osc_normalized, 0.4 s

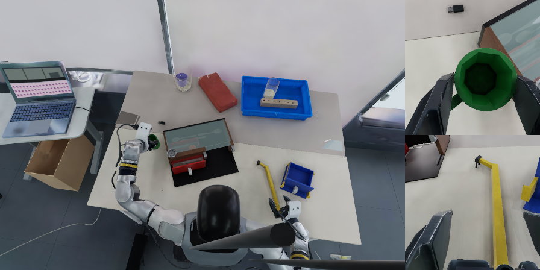R 172 -272 59, 88 32 -35, 28 -94 -17, 64. L 370 287 144, 61 -18 -77, -24 -97 4, 50. Camera -101 41 1093, 48 2 -88, 7 -100 1

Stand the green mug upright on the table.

[-0.151, -0.086, -0.108, 0.125, 0.168, -0.043, -0.58, 0.000, 0.100, -0.264, 0.034, 0.049, -0.021, 0.03]
